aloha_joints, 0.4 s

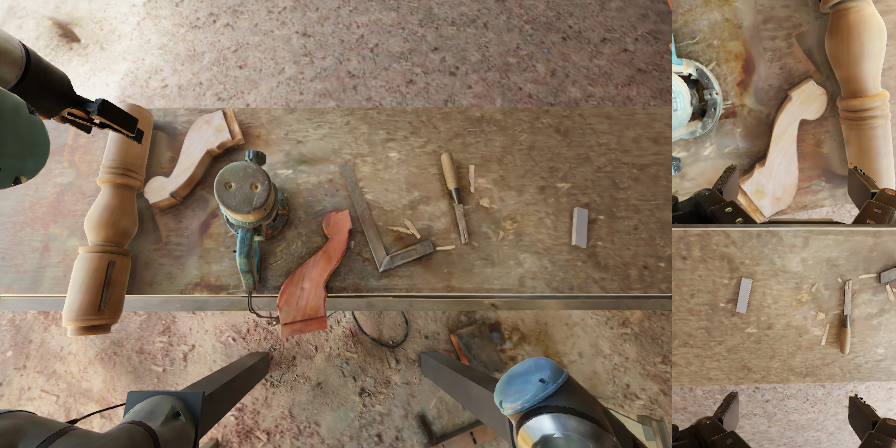R joints 44 -126 111 -96 -69 -40, 380 -466 416, 48 1 -88, 1 100 2, 88. L joints 77 -89 103 -113 -88 -1, 547 420 255, 16 0 -99, 19 98 3, 88. Camera 258 32 669, 28 0 -96, 0 -100 0
[1.340, -1.556, 1.792, -1.977, -1.542, -0.018, 1.00, 0.767, -2.199, 1.944, -1.683, -1.213, -0.701, 1.00]

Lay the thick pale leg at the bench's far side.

[1.359, -1.231, 1.615, -1.971, -1.578, 0.087, 1.00, 0.767, -2.199, 1.944, -1.683, -1.213, -0.701, 1.00]
